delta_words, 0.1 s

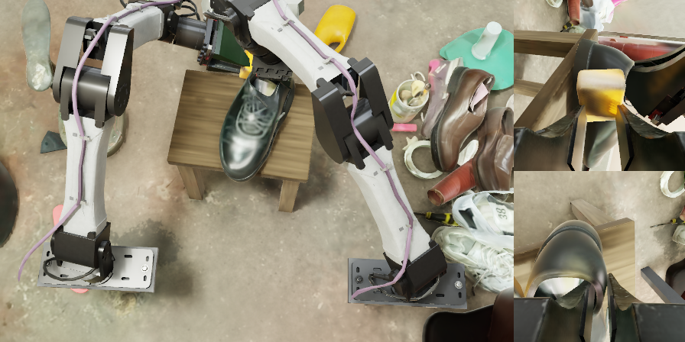R 57 960 490, 39 90 19, 90 -33 -29, 13. L -26 962 529, 95 29 -11, 28 -96 -10, 30. Camera 1292, 0 95 30, 100 0 0

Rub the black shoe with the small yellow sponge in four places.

R left 3 down 5 cw 1 tipleft 1 close 13 L right 2 up 3 near 2 tipnear 2 cw 1 tipright 2 close 12
